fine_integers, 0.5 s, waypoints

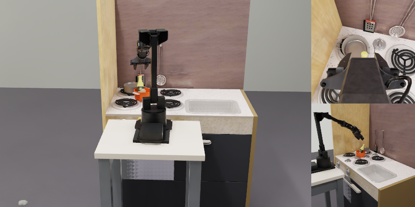R 363 90 166, 70 17 -69, 25 -97 1, 42. Camera -1419 -101 623, 94 6 -34, 7 -100 0
36286,8959,16625,-27915,-3647,-11896,4236

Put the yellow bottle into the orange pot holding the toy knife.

done
